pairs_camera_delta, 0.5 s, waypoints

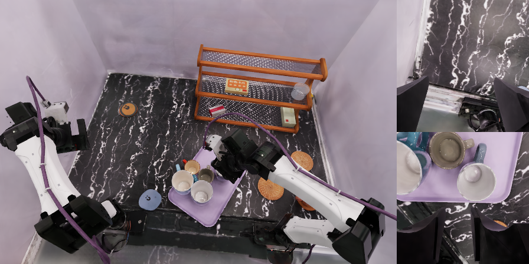R 101 142 768, -39 24 89, 55 -72 43, 31. L -430 49 740, -10 0 100, 98 -15 10, 89. Camera 893, 1 -50 -86

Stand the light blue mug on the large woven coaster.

R: position x=-164 y=+30 z=-26 rotation rx=+0.4 ry=+4.0 rz=+7.0 grip=-1 | L: position x=+0 y=+0 z=+0 rotation rx=+0.1 ry=+0.1 rz=+0.0 grip=+1
